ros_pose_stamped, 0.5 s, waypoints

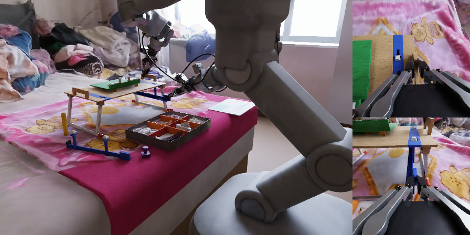R 425 -80 97, 87 1 -49, 1 -100 0, 9. L 630 -124 176, 50 -8 -86, 2 -99 10, 10. Camera -461 948 466, 59 -73 -33, -78 -63 0
right_pose: {position: {x: 0.4253, y: -0.0804, z: 0.0974}, orientation: {x: -0.863, y: -0.005, z: -0.506, w: 0.005}}
right_gripper: {position: 0.0090}
left_pose: {position: {x: 0.6304, y: -0.1235, z: 0.1762}, orientation: {x: 0.964, y: 0.020, z: 0.260, w: 0.046}}
left_gripper: {position: 0.0105}

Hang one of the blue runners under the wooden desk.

right_pose: {position: {x: 0.4257, y: -0.0847, z: 0.1026}, orientation: {x: -0.859, y: -0.019, z: -0.512, w: 0.012}}
right_gripper: {position: 0.0000}
left_gripper: {position: 0.0000}
